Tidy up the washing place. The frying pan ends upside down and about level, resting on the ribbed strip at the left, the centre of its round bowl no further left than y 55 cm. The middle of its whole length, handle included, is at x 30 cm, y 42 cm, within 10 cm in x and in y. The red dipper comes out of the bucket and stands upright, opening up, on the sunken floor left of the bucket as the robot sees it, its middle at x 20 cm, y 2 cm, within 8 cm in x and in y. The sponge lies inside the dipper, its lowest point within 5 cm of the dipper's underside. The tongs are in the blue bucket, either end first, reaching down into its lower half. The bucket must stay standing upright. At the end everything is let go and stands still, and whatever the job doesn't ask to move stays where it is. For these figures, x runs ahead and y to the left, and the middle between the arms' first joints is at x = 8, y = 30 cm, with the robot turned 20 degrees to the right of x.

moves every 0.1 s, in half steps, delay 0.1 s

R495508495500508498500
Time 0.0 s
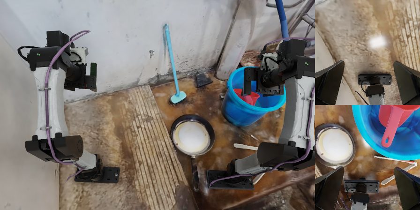C557 R607644361501587550600500498087 L433646366503588548600499496087

R491516491498518496500
R462540469494524497500
R433552448493526495500
R412562431496524497500
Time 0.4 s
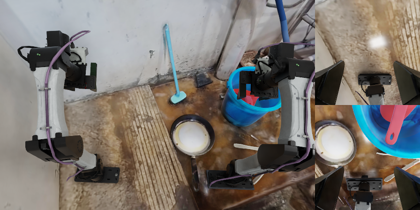C557 R601653357504591542600499493087 L433646366503588548600499496087

R408566431498524496500
R411572435500526500500
R413580439500526500500
R417584438504526503495
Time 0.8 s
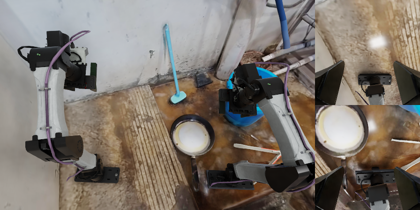C557 R583667344507594535600496492087 L433646366503588548600499496087

R419584438509526505495
R421586436513524508492
R423588435515522510495
R429590435516518512491
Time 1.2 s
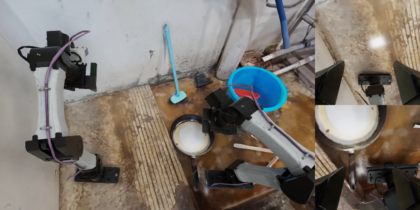C557 R569684330507594533599496491078 L433646366503588548600499496087

R433590434516516512494
R444580441516512512493
R451570448516510512500
R463554462513508508495
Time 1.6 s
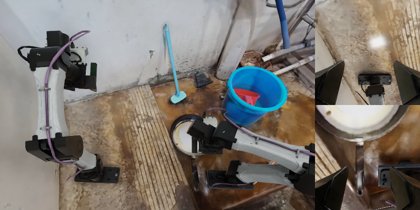C557 R560700317504593536600498494070 L433646366503588548600499496087

R472544469511508505500
R486532482508506501500
R496524488506504497500
R504512498506504497500
